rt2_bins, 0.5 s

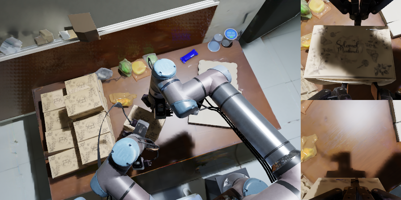R 445 -23 200, -16 15 -97, -67 -74 0, 0. L 345 64 196, 21 -19 -96, -67 -74 0, 45. Camera 215 66 1146, 28 -9 -95, -30 -96 0

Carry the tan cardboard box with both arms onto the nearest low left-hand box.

0 127 129 127 128 128 128 255 127 129 127 128 128 128 124
